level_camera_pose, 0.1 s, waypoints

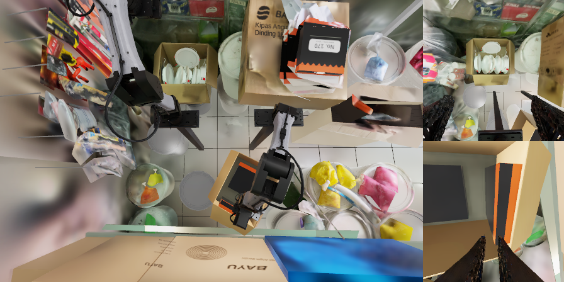R 68 1040 -150, -11 98 -19, -46 -21 -86, 18. L -261 540 537, 3 89 46, 100 -1 -4, 94. Camera 850, -7 98 18, 100 7 0
R517760212489598481454479414018 L435635384503589546600499496094

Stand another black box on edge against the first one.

R531770238506599512453514413005
